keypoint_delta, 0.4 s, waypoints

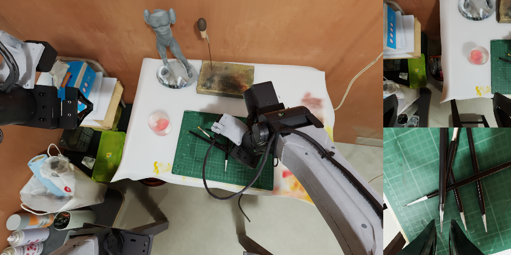R 87 560 150, -23 97 10, 52 3 86, 16. L -275 337 188, 7 88 47, 99 0 -15, 98. Camera 638, -7 93 36, 100 8 0

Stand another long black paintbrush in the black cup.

R487499495511504499517502505 L500500500
